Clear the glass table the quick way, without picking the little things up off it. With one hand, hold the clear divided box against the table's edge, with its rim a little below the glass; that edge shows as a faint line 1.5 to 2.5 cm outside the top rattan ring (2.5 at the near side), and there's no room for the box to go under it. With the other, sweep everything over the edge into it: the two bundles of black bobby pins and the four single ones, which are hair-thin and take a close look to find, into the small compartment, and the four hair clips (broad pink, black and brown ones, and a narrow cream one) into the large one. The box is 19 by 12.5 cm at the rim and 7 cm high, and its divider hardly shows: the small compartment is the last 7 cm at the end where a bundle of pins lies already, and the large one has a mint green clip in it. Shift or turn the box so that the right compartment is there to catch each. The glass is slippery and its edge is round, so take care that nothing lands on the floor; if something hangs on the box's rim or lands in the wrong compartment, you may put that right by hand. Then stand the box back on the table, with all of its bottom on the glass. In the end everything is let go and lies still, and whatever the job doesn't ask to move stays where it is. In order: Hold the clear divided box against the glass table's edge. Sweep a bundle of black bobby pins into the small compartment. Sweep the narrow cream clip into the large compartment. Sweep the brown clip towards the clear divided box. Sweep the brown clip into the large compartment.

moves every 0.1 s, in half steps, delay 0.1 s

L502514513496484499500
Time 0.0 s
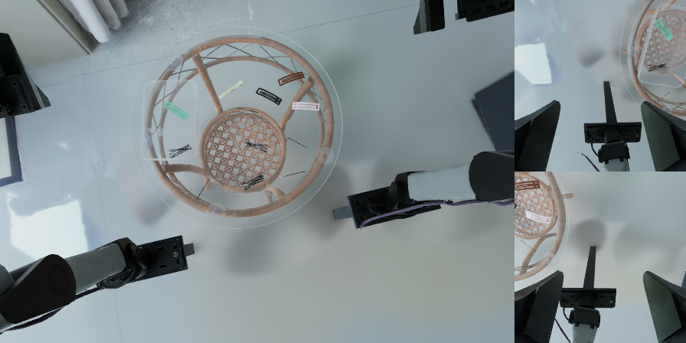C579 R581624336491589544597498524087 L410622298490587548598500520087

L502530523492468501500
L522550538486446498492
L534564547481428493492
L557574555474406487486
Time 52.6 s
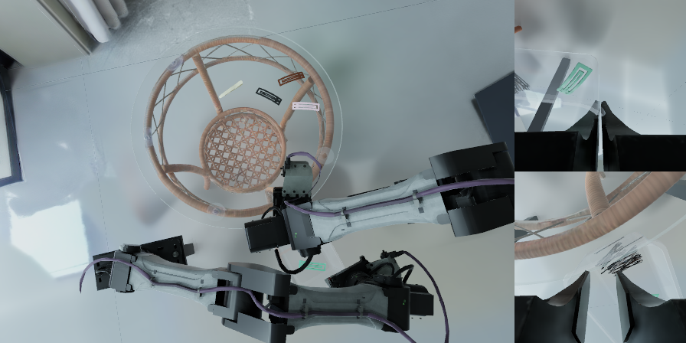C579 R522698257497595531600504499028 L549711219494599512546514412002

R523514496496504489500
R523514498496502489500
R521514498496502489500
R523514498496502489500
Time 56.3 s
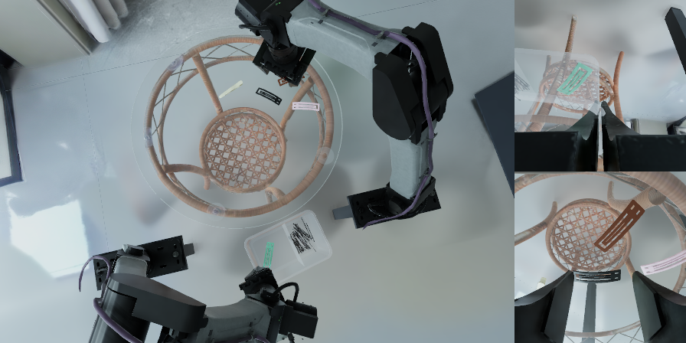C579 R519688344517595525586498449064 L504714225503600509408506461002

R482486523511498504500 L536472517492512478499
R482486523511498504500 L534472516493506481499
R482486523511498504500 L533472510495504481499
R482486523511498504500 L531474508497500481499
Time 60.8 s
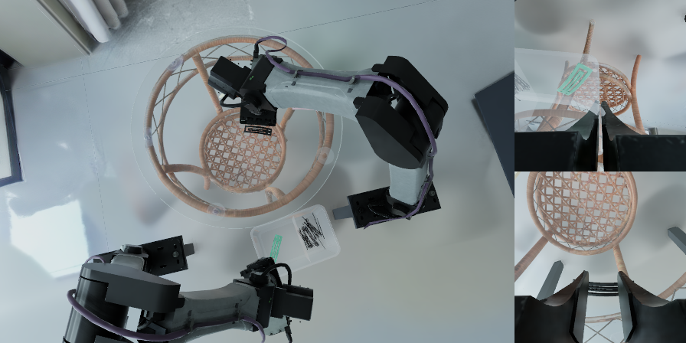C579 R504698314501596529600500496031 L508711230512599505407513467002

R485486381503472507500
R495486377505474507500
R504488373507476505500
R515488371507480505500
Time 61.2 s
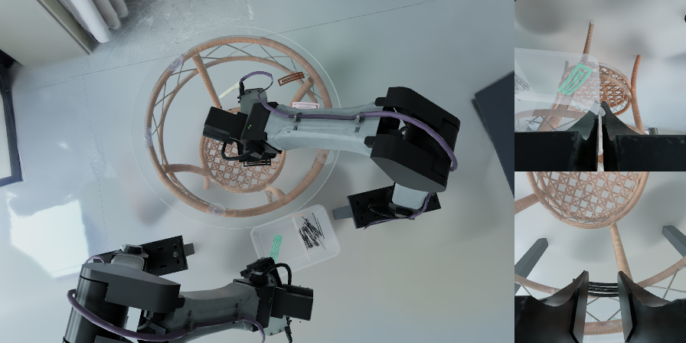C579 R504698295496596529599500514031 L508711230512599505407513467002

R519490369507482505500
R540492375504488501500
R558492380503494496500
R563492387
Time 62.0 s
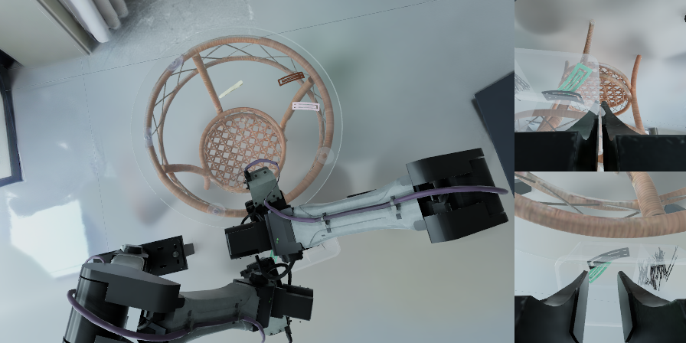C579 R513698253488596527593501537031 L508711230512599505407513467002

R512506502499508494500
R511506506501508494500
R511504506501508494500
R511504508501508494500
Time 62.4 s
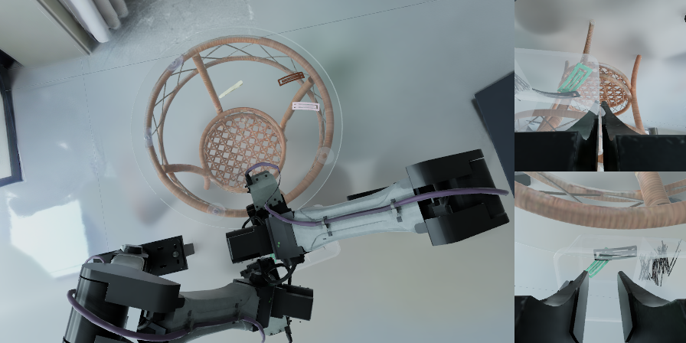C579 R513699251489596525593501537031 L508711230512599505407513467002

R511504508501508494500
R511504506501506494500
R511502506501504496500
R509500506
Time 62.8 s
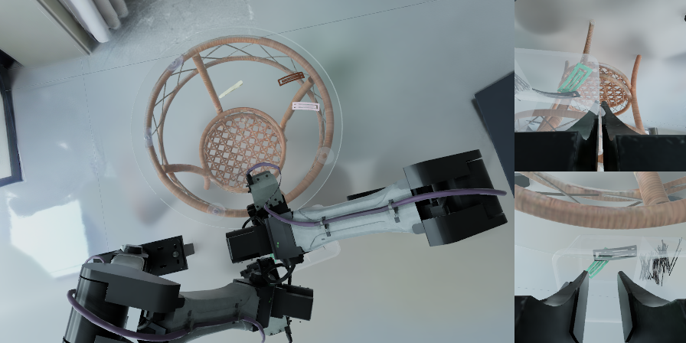C579 R514699251490596525594500535031 L508711230512599505407513467002

R507500505
R507500505
R506500503
hold
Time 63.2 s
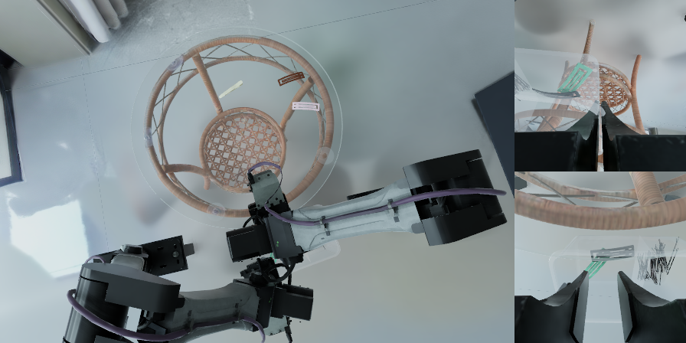C579 R515699252491596525594499534031 L508711230512599505407513467002

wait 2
R498496500
R498496500
R496496499
R498496500
R498496500
R498496500
R499470508500498500500
R500442514500496498500
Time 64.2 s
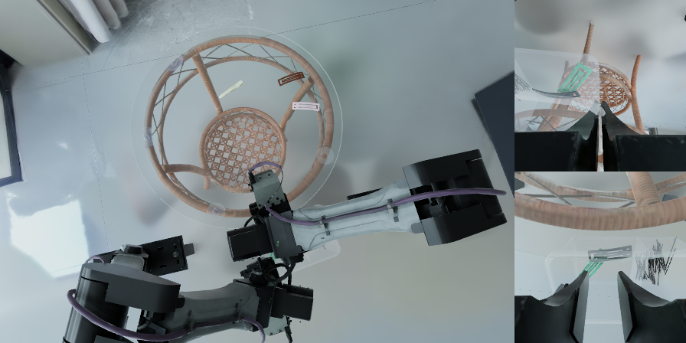C579 R515700252492596526594498534031 L508711230512599505407513467002

R493412525502494500500
R481392529501490504500
R458406564506488509500
R446430600514486513500
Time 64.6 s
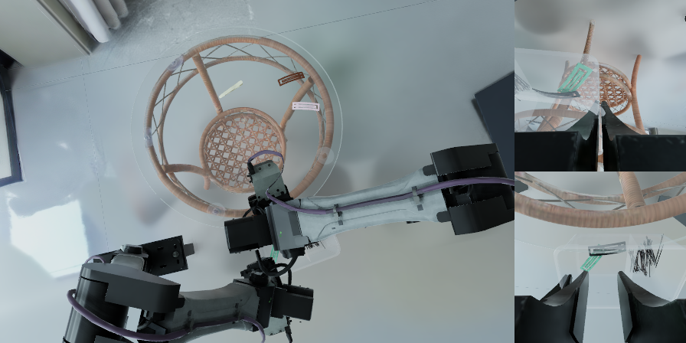C579 R514689256492596525594499534031 L508710230512599505407513467002

R437468639517486507508
R429490660519482505508
R416496664517480509511
R408504660512478510506
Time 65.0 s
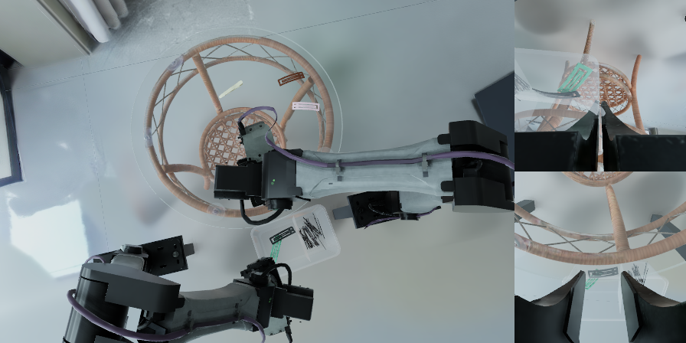C579 R508684280492595529594497534040 L508710230512599505407513467002

R406500662514476515508
R402494663513476517505
R403494666515478517508
R403494668516478515505
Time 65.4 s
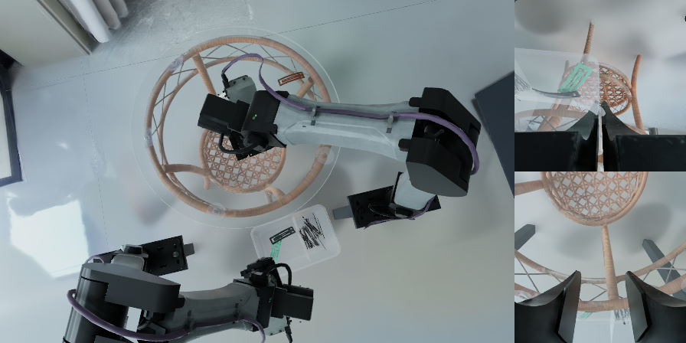C579 R501685303490594532593497537049 L508710230512599505407513467002

R416500664512480510508
R429504660509480504505
R431506658509482506508
R434508655509482504505
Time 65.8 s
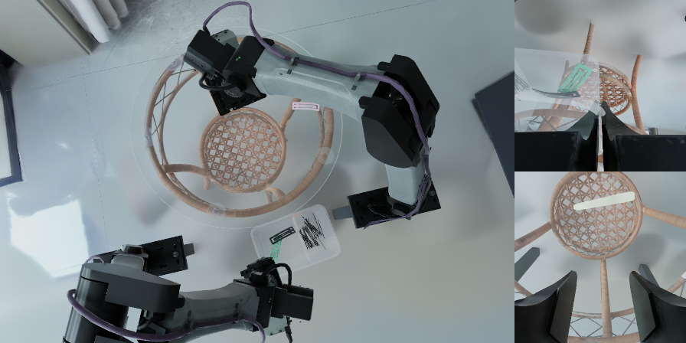C579 R492684329486593535592499540058 L508710230512599505407513467002

R442514634508484503506
R449520617506486503500
R454530577505490505500
R453538548505494505500
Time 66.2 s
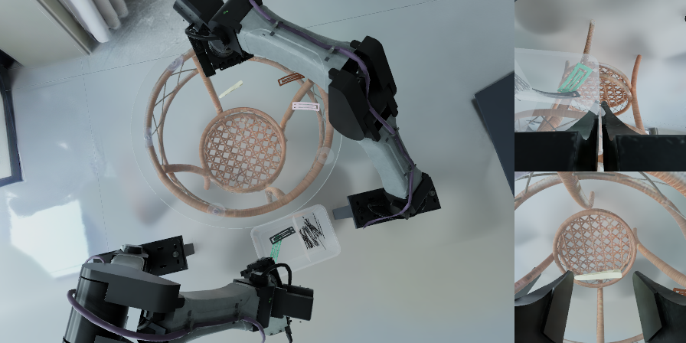C579 R484685351482590539591500542064 L508710230512599505407513467002

R462532522503494505500
R465522514503494505500
R472512509503494505500
R472506509505494505500
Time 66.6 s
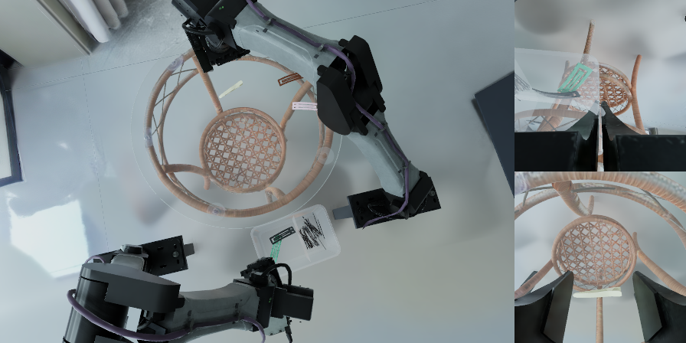C579 R482689354482591538591500543064 L508710230512599505407513467002

R474508510505496505500
R474510508505496505500
R476510508505496505500
R480508509503496505500
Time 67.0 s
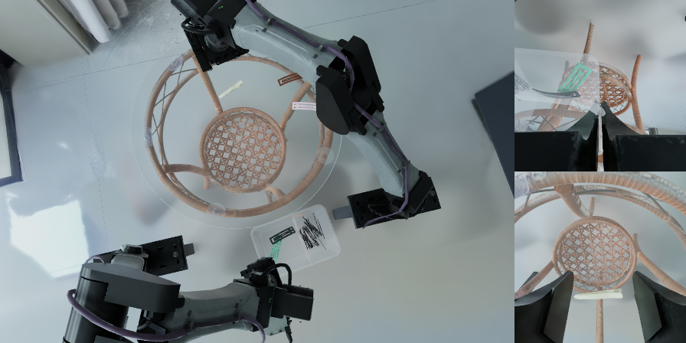C579 R482689355482591538590500543064 L508710230512599505407513467002

R480500509505498505500
R482494507505498507500
R487492504503500505500
R492494501
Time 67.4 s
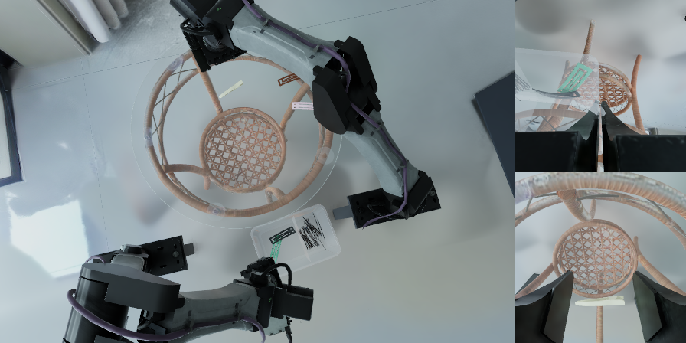C579 R480690356481590539590500544064 L508710230512599505407513467002

R496496497
R498498498
hold
hold
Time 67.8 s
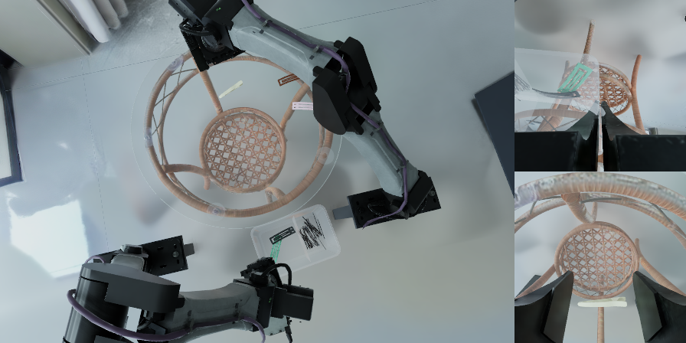C579 R479690356480590539590501544064 L508710230512599505407513467002

hold
R505506493502502500469
R508514487504504499469
R513522482504504499480
R516508480506506499500
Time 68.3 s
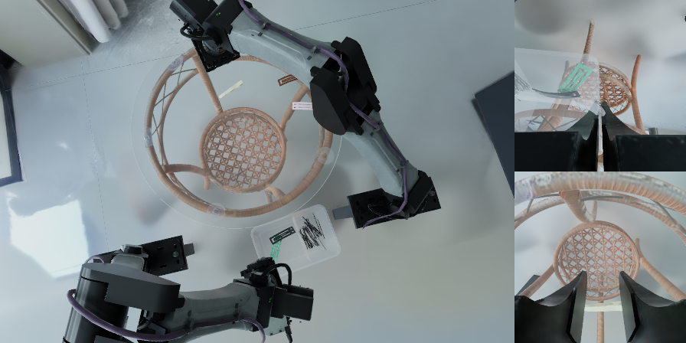C579 R480695355481591538589500545034 L508710230512599505407513467002

R509478495511508504500
R506466503511508504500
R505466507509506504500
R507466507508506503500
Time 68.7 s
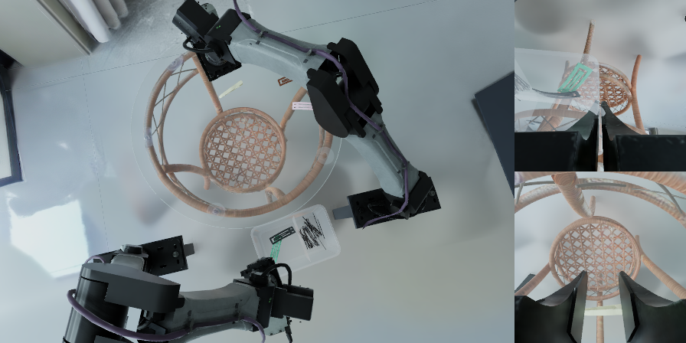C579 R480698352482590539590499544034 L508710230512599505407513467002

R509466506508506503500
R509468504506506501500
R509470506506506501500
R505474505504504503500
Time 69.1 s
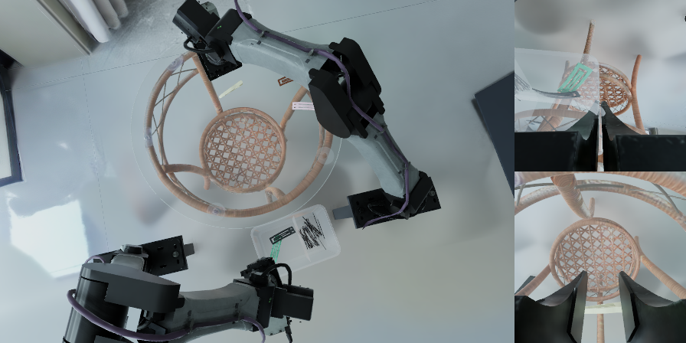C579 R481696353482590540590499543034 L508710230512599505407513467002

R505494497504502503500
R506516489
R510532477
R507538471
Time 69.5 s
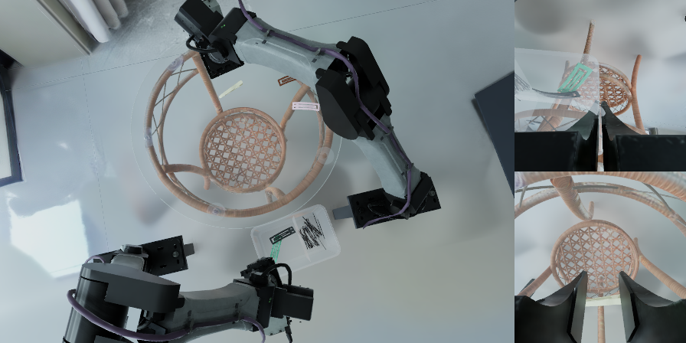C579 R482694352482589542591499542034 L508710230512599505407513467002

R509526461
R507510459503502505500
R514508454499506504500
R517508452498510502500
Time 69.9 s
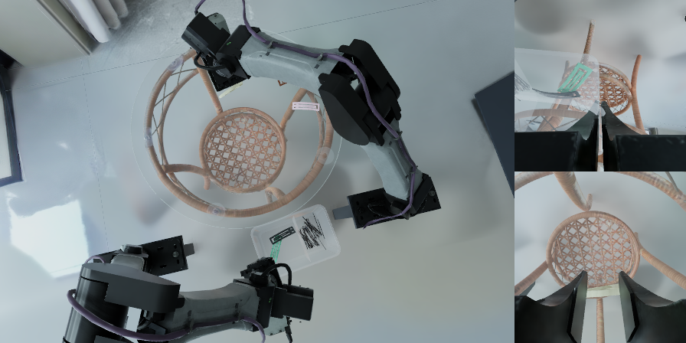C579 R486698345482589543591498541034 L508710230512599505407513467002

R526510444494514499500
R534512433493518495500
R546514413489520492500
R555516398488522490500
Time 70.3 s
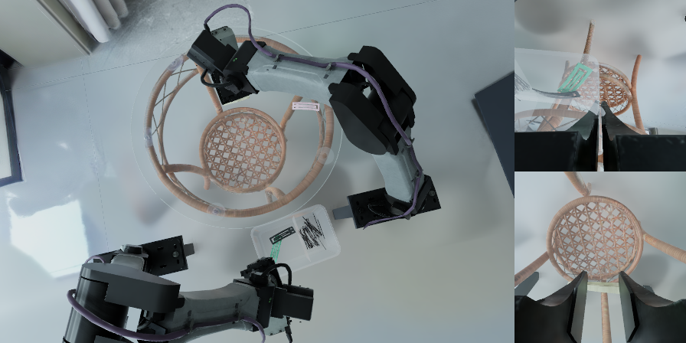C579 R490698336485590542593499536034 L508710230512599505407513467002

R559516383486522489500
R561516373484522487500
R558514366484518487500
R562516359484516485500
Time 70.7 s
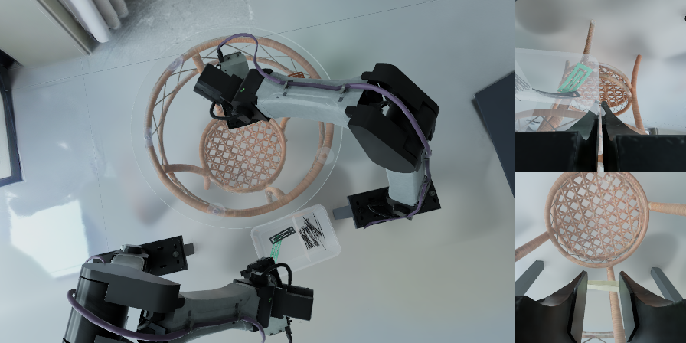C579 R495697319489591540596500528034 L508710230512599505407513467002

R563516351480512486500
R563516349476508486500
R563514351476504486500
R563514351477502484500
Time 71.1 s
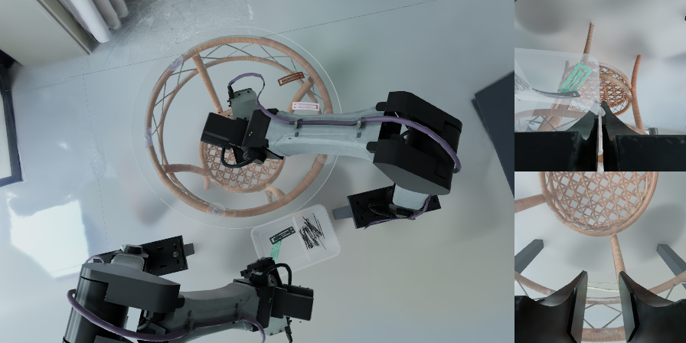C579 R501698296490593534597501526034 L508710230512599505407513467002

R569514352477498482500
R573514354477494480500
R577514361480496478500
R580514368480498476500
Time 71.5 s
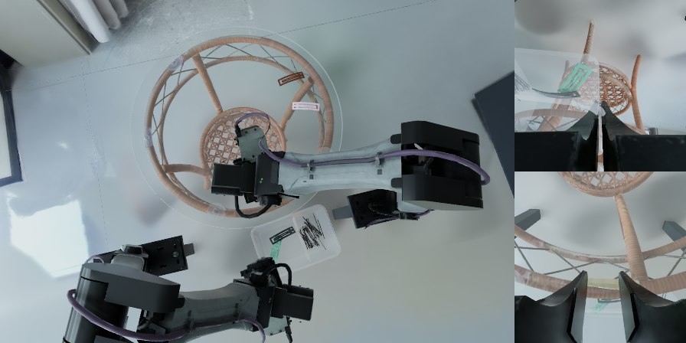C579 R506698273489596527595502531034 L508710230512599505407513467002

R583514375482500474500
R586512383484504475500
R560512425493504482500
R532510467500504490500
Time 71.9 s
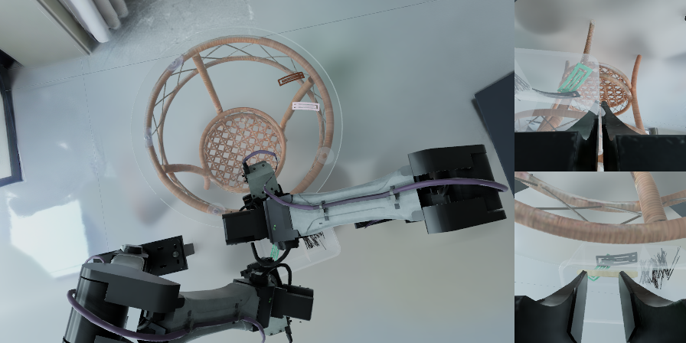C579 R512698253489597520593503536034 L508710230512599505407513467002

R523510498502506490500
R521510508502504488500
R523512508502502488500
R523512508502502488500
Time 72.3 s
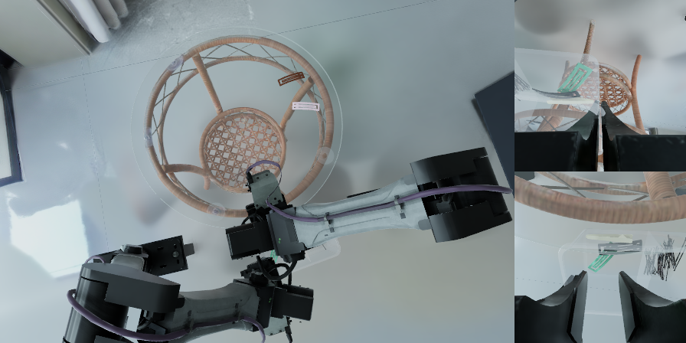C579 R513698250488597520594504535034 L508710230512599505407513467002

R523512508502502488500
R523510508502502488500
R521510508502500488500
R521510508502500488500
R521510506502500488500
R517510505502500490500
R513508504501500492500
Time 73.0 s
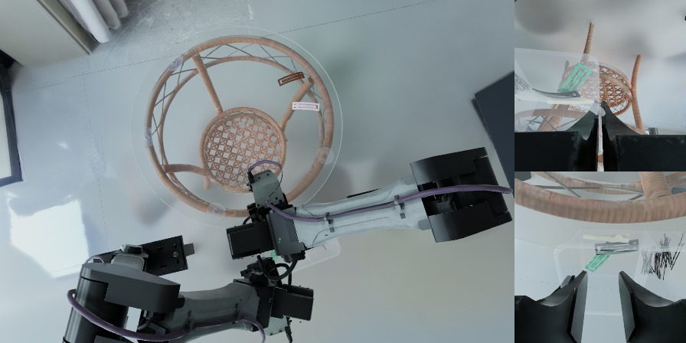C579 R514698250491597520594502535034 L508710230512599505407513467002

R509508504501500494500
R506508503
R504506503
hold
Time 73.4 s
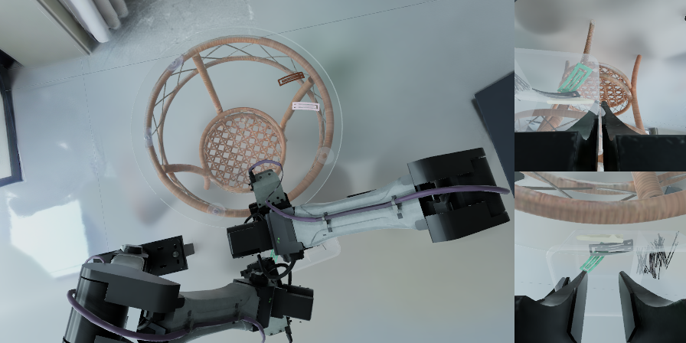C579 R516699251493598521594499534034 L508710230512599505407513467002

hold
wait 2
R503478507501498496500
R505456515501496492500
R499426526501492494500
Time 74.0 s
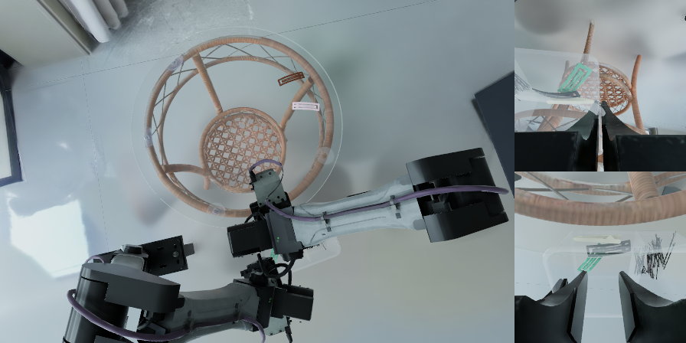C579 R517699252496598521594497534034 L508710230512599505407513467002

R486402532498490502500
R479416563494484511500
R482440592491480515500
R487464628493478515508
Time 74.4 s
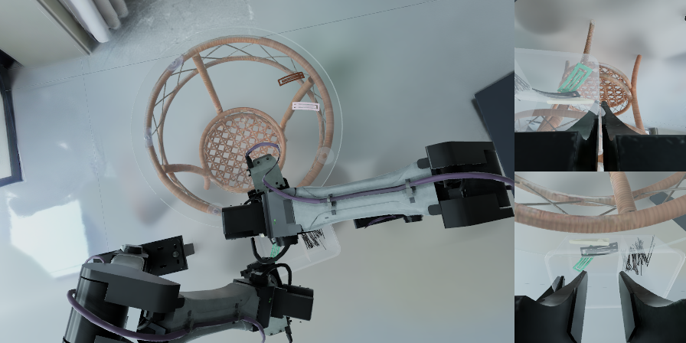C579 R516690260497598521593495535034 L508710230512599505407513467002

R490478647496476513508
R476484658499472518510
R456480665502472523505
R451482670504470523507
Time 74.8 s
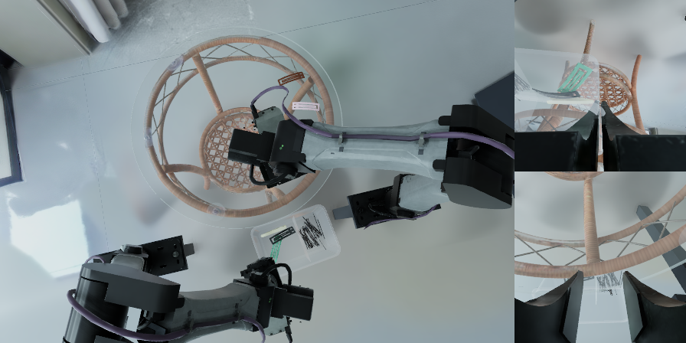C579 R520689286499598519593494536044 L508710230512599505407513467002

R448482676506470523505
R452484678506470523507
R458484681508472524505
R469486673505472519507
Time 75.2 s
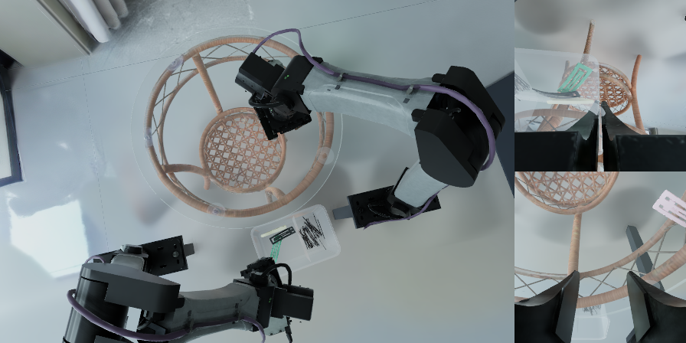C579 R520690313496598517591497541052 L508710230512599505407513467002

R481488665501474514505
R479488665501476514507
R479488665501476514505
R480494645502480513505
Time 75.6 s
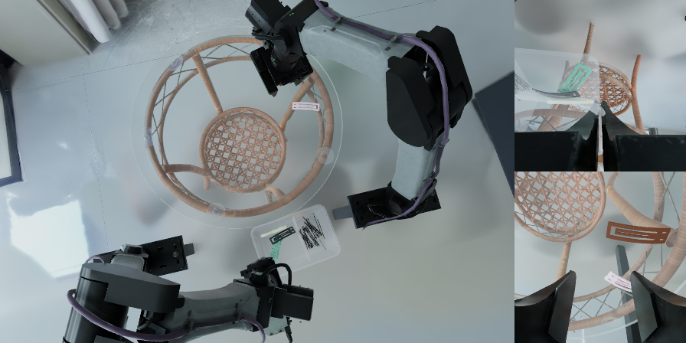C579 R520691341492598517589500545061 L508710230512599505407513467002

R482500625502482513500
R478496588508488512500
R470488566512494510500
R469482537512494510500
